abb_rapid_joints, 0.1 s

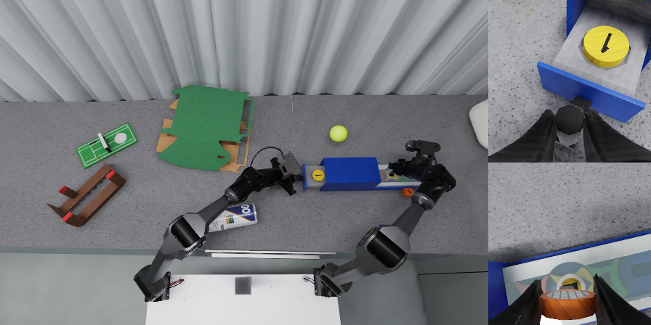R joints -43 102 -96 20 64 -35, 355 -567 124, 48 -10 -87, -21 -98 0, 36. L joints -51 127 -113 -21 35 28, 356 -200 64, 31 -67 -67, -91 -41 0, 20. Camera -1 -4 1056, 38 -1 -92, -3 -100 0
T_ROB_R: MoveAbsJ [-43.4,101.7,-95.6,19.7,64.2,-35.2], vmax, fine, tool0;
T_ROB_R: g_MoveTo 35.5;
T_ROB_L: MoveAbsJ [-50.6,126.7,-113.2,-21.5,34.9,27.5], vmax, fine, tool0;
T_ROB_L: g_MoveTo 19.5;

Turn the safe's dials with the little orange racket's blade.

T_ROB_R: MoveAbsJ [-43.2,101.7,-93.1,19.4,61.4,-36.2], vmax, fine, tool0;
T_ROB_R: g_MoveTo 0.0;
T_ROB_L: g_MoveTo 0.0;
